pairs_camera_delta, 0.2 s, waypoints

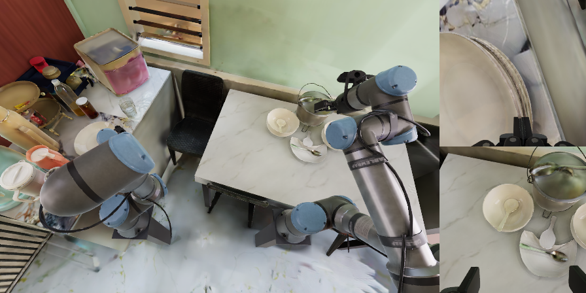R 433 -143 786, -2 5 100, 100 4 2, 88. L -584 9 1038, -43 14 89, 66 73 20, 3. Camera 1019, 3 -52 -85

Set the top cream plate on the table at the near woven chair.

L: position x=+2 y=-2 z=-5 rotation rx=+0.1 ry=-0.2 rz=+0.1 grip=-3
